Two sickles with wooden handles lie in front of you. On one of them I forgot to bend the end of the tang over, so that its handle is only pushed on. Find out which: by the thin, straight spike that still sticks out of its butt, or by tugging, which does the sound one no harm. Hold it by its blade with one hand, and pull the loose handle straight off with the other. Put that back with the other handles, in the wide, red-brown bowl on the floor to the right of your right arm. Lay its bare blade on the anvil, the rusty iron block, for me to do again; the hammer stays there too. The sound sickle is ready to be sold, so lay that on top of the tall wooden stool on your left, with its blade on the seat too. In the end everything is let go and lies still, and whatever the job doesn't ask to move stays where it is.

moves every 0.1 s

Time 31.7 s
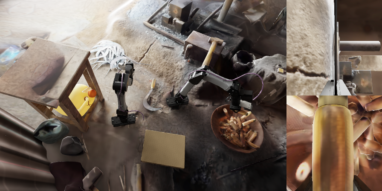C559 R676776381542589481458501409031 L472774506498502600500400502002

R499533484501504503490
R501528487500503502490
R501524488499503501490
R501519490499502500490
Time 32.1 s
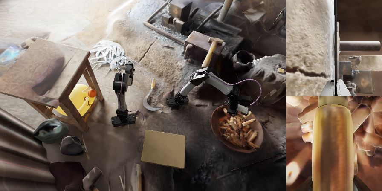C559 R674786379537591482455501411031 L472774506498502600500400502002

R501517491
R501516491499502500490
R501515493
R503511494
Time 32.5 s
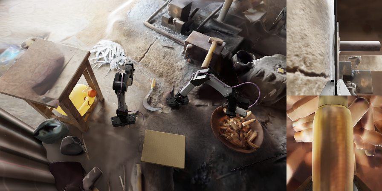C559 R673791377535592482453501411031 L472774506498502600500400502002

R502510494499501500490
R502509494
R502510494
R501511495499501500490
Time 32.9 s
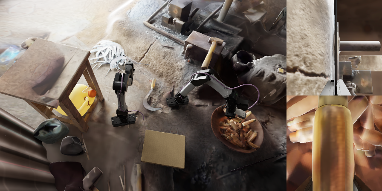C559 R673793376534592482453501412031 L472774506498502600500400502002

R501508496
R502505496
R503502497
R503502497
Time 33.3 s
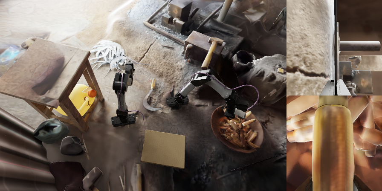C559 R673795376534592482452501412031 L472774506498502600500400502002

R503502497
R502502497
R502502497
R501501498
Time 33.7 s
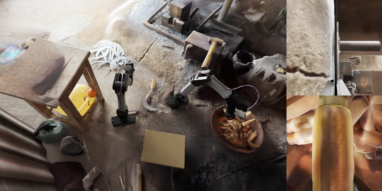C559 R673795376535592482452501412031 L472774506498502600500400502002

hold
hold
hold
hold
